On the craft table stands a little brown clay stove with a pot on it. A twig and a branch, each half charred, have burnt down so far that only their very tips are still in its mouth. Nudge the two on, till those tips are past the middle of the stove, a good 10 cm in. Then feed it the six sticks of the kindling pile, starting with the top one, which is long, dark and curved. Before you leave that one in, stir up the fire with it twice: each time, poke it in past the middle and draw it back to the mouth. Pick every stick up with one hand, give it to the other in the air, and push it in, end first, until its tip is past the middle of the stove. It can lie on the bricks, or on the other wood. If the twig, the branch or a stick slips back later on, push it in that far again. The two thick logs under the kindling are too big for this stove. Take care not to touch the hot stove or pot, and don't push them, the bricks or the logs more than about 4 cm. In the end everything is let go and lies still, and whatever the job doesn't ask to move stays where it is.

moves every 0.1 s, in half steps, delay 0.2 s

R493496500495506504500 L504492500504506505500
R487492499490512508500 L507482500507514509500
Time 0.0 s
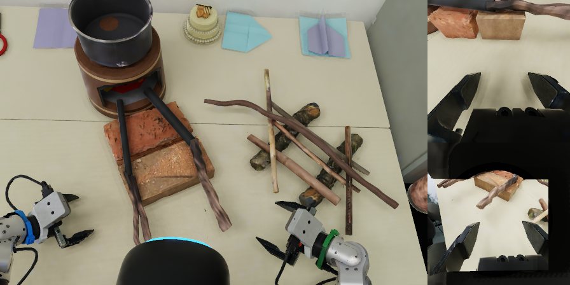C563 R540689301425544550550488586080e567669232 L443705305566562543553503415080e422667242

R469484498477526519466 L517464499515530523465
R456480500470536527466 L523450497519540530465
R441486498462542533478 L530444497525550536477
R435498496457544533500 L532446498527552537494
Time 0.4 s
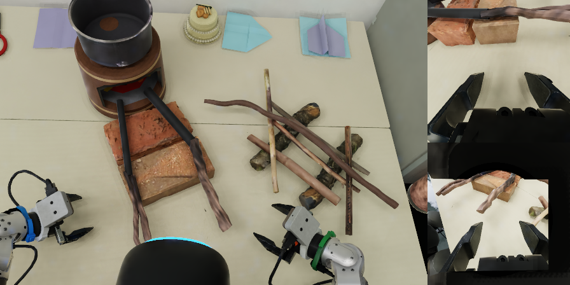C563 R537688301428544554559498581059e567669231 L445702305566564539543511410060e420665242

R430510500457544533500 L536452498529554538500
R428522499457540530500 L538458499530556539500
R441524498466528522500 L539468497529556541500
R456524495474516513500 L538474495528556540500
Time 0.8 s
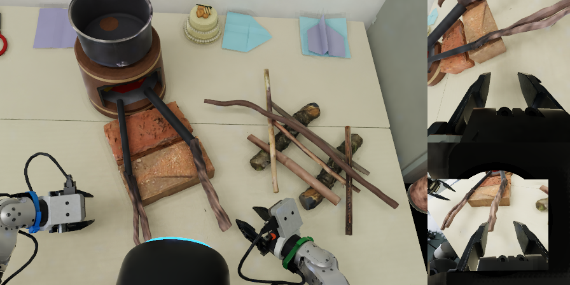C563 R526687303437542565577527558046e561676233 L450693305562573530509531405045e417659246

R478516494485506505500e498502503 L538482495527554541500
R485508494494500503500e514490496 L538486495527554541500
R489502496 L537494496527554541500
R487496499 L537498496525554540500
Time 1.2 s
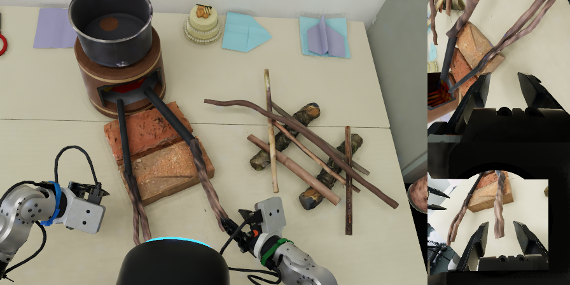C563 R521690303441547566581540544046e554682237 L457688305552582524469545416045e416655252

R492498498 L534504497525554540500
R492500498 L532508498524554542500
R494500499 L527512497523550539500
Re510494499 L526512499521546536500e513490545
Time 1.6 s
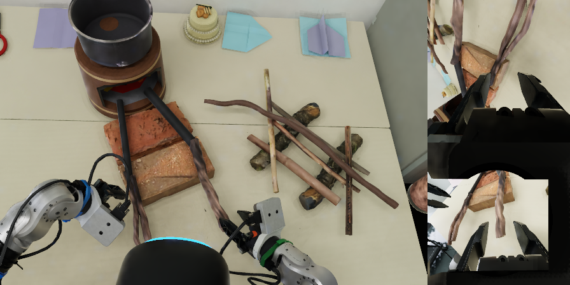C563 R520690302440546566580541544046e556681236 L464686305540589523434546441045e417652260

Re510492499 L517512499514532527500e509486531
L507510500508520518500
L503508499502508508500
hold
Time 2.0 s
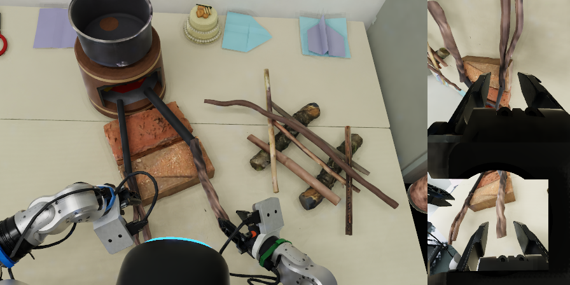C563 R519690302440546565580540545046e557680236 L469686305530592525414538465045e418651266

L500500504
L500498504
L500498504
L500498504
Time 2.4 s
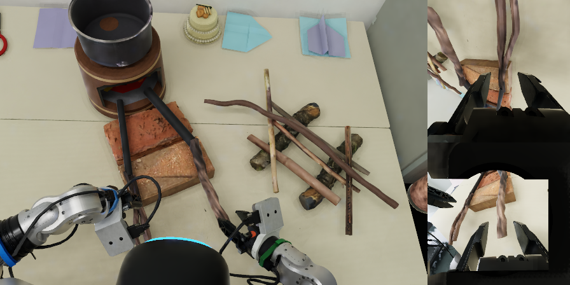C563 R519690302440546565580541545046e557680236 L469688304528593524412535469045e419651267

L500498504
hold
hold
hold
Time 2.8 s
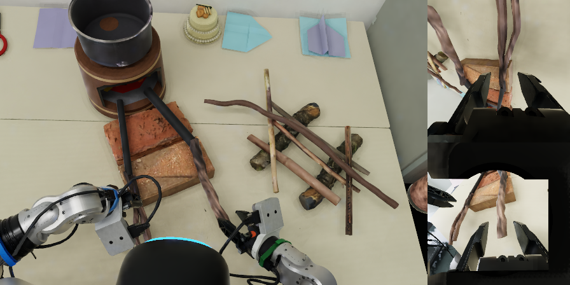C563 R519690302440546565580541545046e557680236 L469687305528593525411535469045e419651268

hold
R494502506498500492500 L503508502500500504500
R489506510496500484500 L506516506499502509500
R476518521494500475500 L510536511501502514500
R467530525491500472500 L508552514500502516500
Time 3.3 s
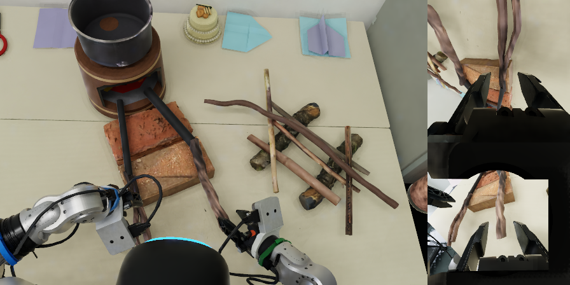C563 R519690303442547566581539544046e557681238 L470688305527593525411534469045e420652268

R466538526492500479500e490506548 L508554514500502512500e516512521
R471540522494498487500e495502527 L504548514500500507500e509502512
R484530516497500494500 L500532507
R491514515 L502520501
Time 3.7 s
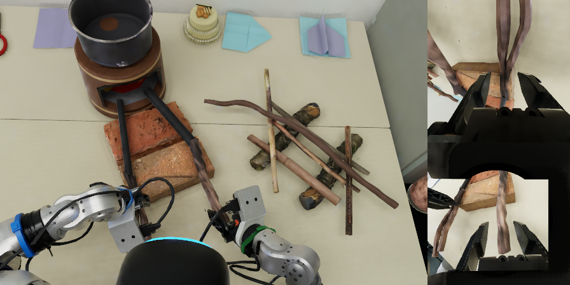C563 R514694307448557564585529543046e554682247 L472695308521595525408528471045e423656272

R495502509503500499460 L502506501500500500460
R496498507504500500460 L503500499501502498460
R497494505504500500467 L503500499501502498469
R498494503502500501482 L500498500500500500486
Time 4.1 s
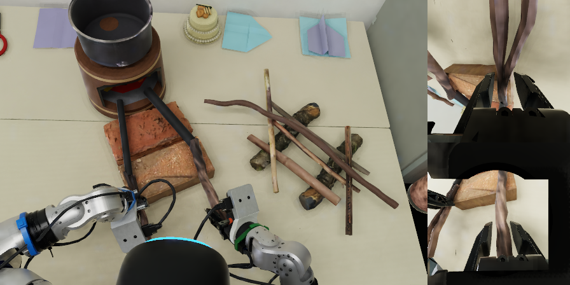C563 R513698309450559563586528542026e554682248 L472699308520595524408527470024e423656273

R498494503502500501482 L500498500500500500486
R500494504502500501482 L500500500500500500486
R498496503 L502498501
R498496503
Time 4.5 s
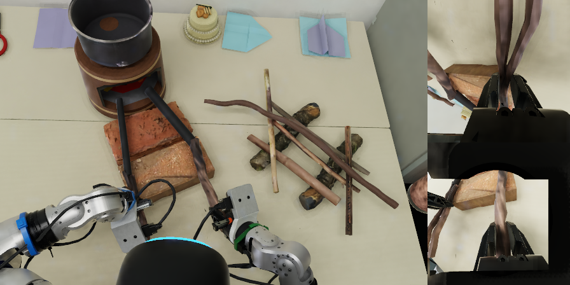C563 R513698309450559563586528542018e554682248 L472699308520595524408527471016e423656273

R496494507 L500492507
R493490512 L498486515
R482488527 L490484536e504478516
R472490539 L485484554500496500490e507476523
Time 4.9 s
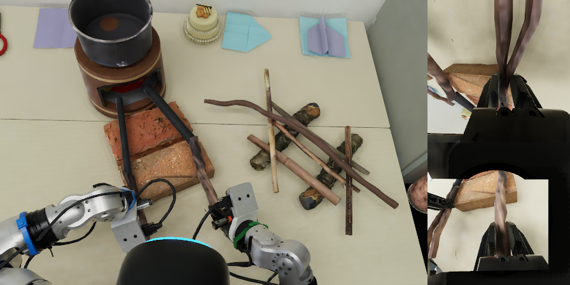C563 R512696310450558564586528543018e553683250 L472698309520595525408527471016e423655274

R460498553498498499490 L478488577503492499490
R455506557 L471488604508482498490
R455510564497498498490 L463490625515474498490
R500500500500500500490 L500500500500500500490
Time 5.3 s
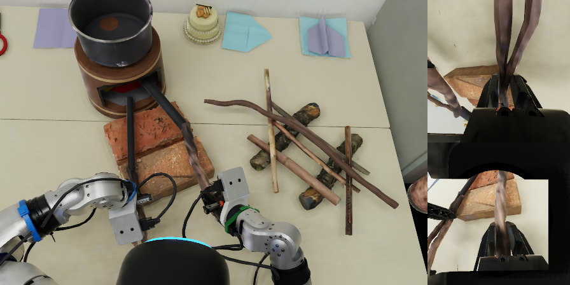C563 R506694318448557564585528544018e550683258 L472697309521597515406524478016e425653277

R500500500 L500500500500500500490
R500492496 L500492519
R486488515 L504494505
R498500503 L505494503
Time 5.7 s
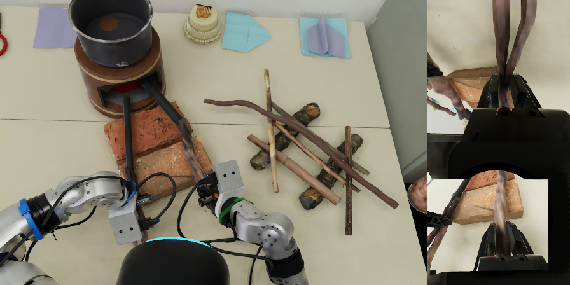C563 R506696320450559563586527543018e548682261 L472698309520597513405523478015e425653277

L502496504
R499496502 L501496503
R499496502 L501496503
R499496502 L501488503
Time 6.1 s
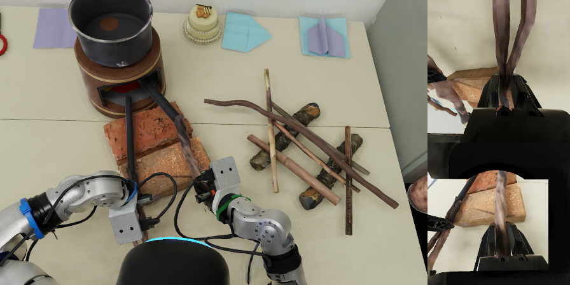C563 R504694322449558563586528544018e547682263 L472698309521597513405523479015e425653277

R499496502 L502484501
L502476497
L503472495
R494500506 L501476503e497474505
R491500511 L498484511498498499490e499474509
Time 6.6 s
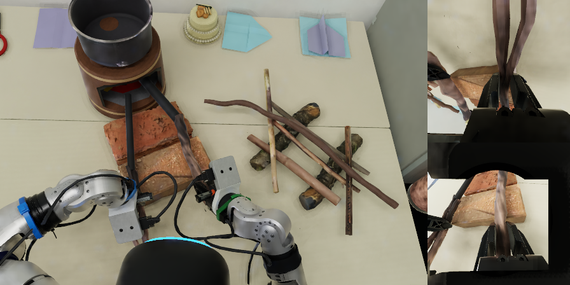C563 R504694322449558564585527544018e547682263 L472696309521597514405524479015e425652277

R485502526 L492498530497494501490
R480504534497500498490 L487506546496490500490
R475506543 L484506567497488501490
R475510543 L478504577497486501490
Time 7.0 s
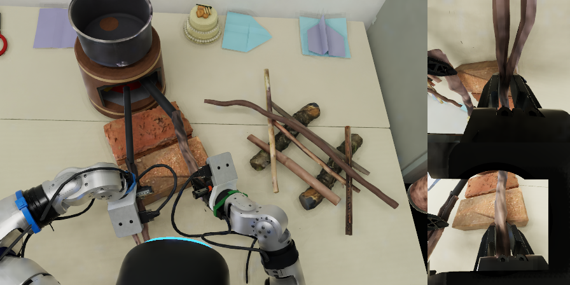C563 R502693324448557564585527545018e546681265 L472692311521597515405524479015e425648279

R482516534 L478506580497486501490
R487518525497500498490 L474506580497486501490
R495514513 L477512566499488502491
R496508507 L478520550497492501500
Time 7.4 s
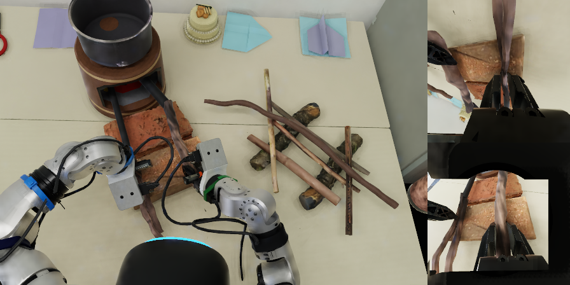C563 R497694331448558563585527545018e543679271 L470692324520597516407524471011e430648284

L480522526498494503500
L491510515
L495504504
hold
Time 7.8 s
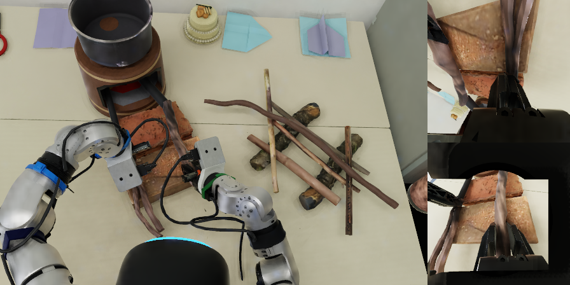C563 R497696333449559562585527545018e542678272 L467695334519597516409524465000e436649288

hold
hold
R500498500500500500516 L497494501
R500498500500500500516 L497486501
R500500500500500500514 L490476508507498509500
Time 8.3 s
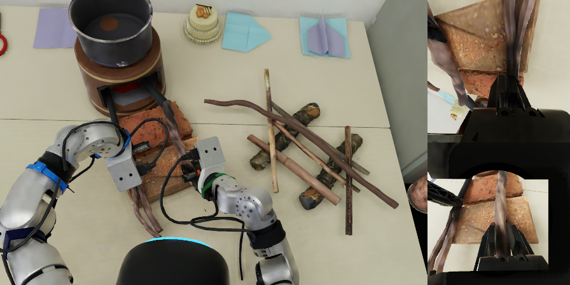C563 R497696333449559562585527545019e542678272 L467695334519597517409524465000e436648288

L485470517515494514500
R509490493 L477476528528492523536
R514480485 L469486537536490530536
R530462481502496492510 L473492533531490526527
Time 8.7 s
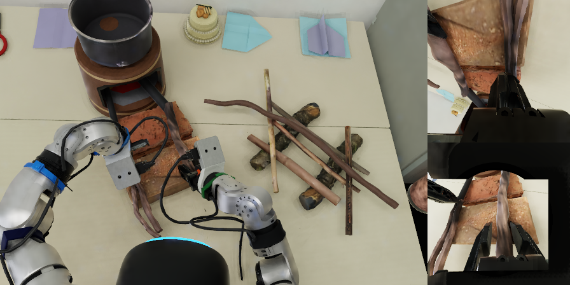C563 R497695333449559563585527544033e542678273 L465692336513597521408520466005e435647288

R544454480506492482510 L479498524523492520508
R567456498511486465506 L486506515513496510500
R576464513517482452500 L489514510506498506500
R590478528518480441500e582418523 L495528509
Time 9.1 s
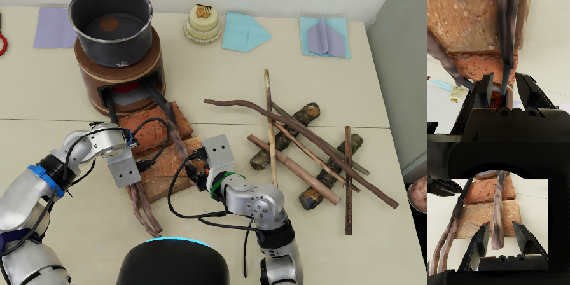C563 R503689332452560564586519547043e546675274 L460691340498593537408513464036e434647287

R594488534521478438500e581410513 L494536510
R598496542521478438500 L495536509
R598500546521478438500 L493528508
R606502553522480436500 L497516505500500500465
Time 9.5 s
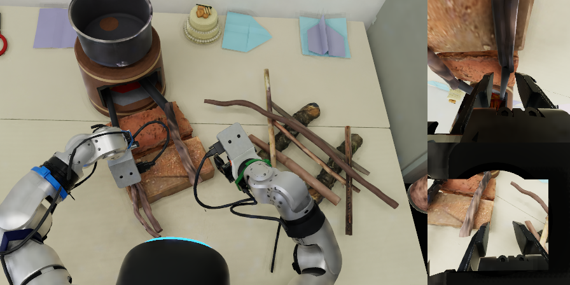C563 R517683336464565567582488556043e557664278 L460694342497592538407512464036e435649288

R611502556524480435500 L498508503500500500465
R609506560524480435500 L500504500500500500478
R608506561525480434500 L500502500500500500487
R595506559524482440500 L500502500500500500487
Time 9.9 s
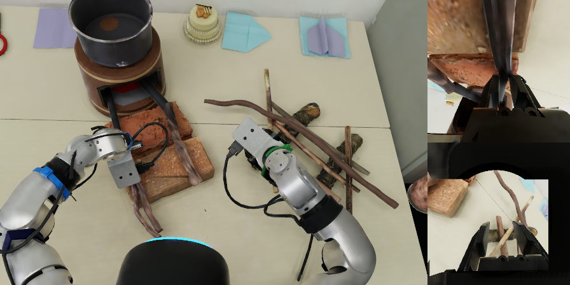C563 R534682344478567570562454563043e565651276 L459698343496592539407512464015e435650288

R587504554524484444500 L500502500500500500487
R563498539518492462500
R542494527512496477500
R524490514506500490500 L499498506
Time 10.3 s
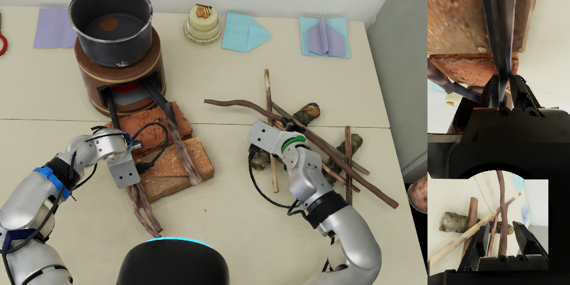C563 R549685354492562578530427562043e565649276 L459698343496592539407511464015e435650288

R518490508506502494500 L496496511
R515490506504504498500 L492496525
R515488506504504498500 L486496536
R516488505 L482496543
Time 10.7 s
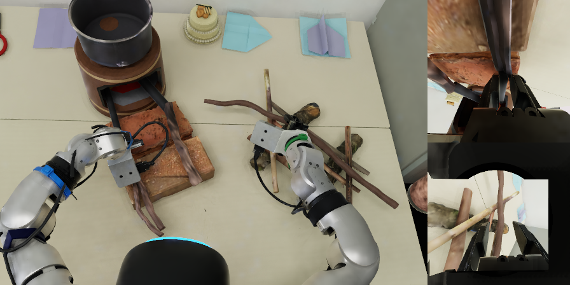C563 R552685356494561579523424561043e565649277 L459698344497592539407512464014e436649289

R516488505504504498500 L478498541
R513490505 L483500529
R510492503 L483500518
R505494503 L488498509
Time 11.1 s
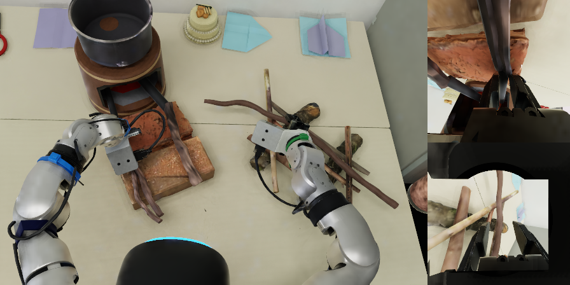C563 R552685356495561579522423560043e565649277 L457697350498592539407513464014e441648292

L492496505
L496496502
hold
hold
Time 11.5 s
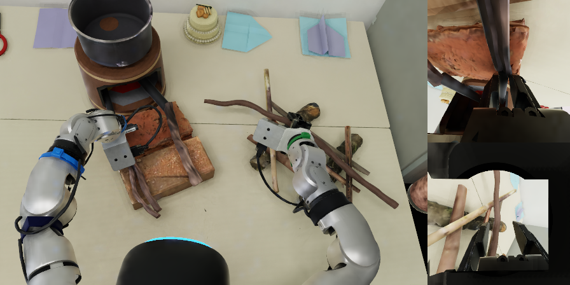C563 R553684357496560580523423559043e565649277 L455698352497592538408512463014e444646293

R501506505 L502496501502500501516
R502514513 L500498500502500501516
R501526526 L502498501500500500513
R502536536
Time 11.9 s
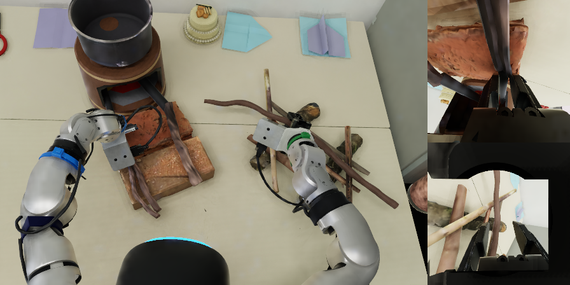C563 R553684357496560580523423559043e565649277 L455698352497592538408512464015e444646293

R503536534 L496488495
R507530527 L501472494
R506518513 L519446476499504490500
R501508505 L538426464498508480500
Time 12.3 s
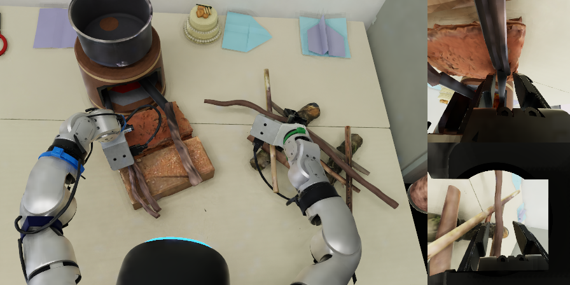C563 R553689362495560580523423559043e559652281 L454697352496592538408511463028e444646293

R500502500500498500460 L568418440492514463518
R497502501500498500460 L596426420487520448518
R496502500500498500470 L614436405483522439511
R496504500500498500484 L626438398483524434500
